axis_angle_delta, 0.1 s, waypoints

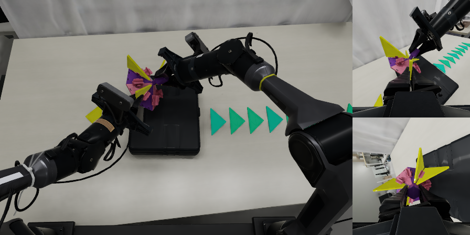R 402 3 188, 24 71 -67, -21 -63 -74, 26. L 330 67 196, 81 -46 -38, -53 -84 -12, 4. Camera -4 2 762, 44 -5 -90, -3 -100 4

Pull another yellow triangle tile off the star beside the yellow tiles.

right position: 0.0 0.1 0.0; rotation: 0.20 0.66 0.72 0.5; gripper: 0.0
left position: -0.4 0.2 0.4; rotation: -0.37 -0.91 -0.21 1.3; gripper: 0.0
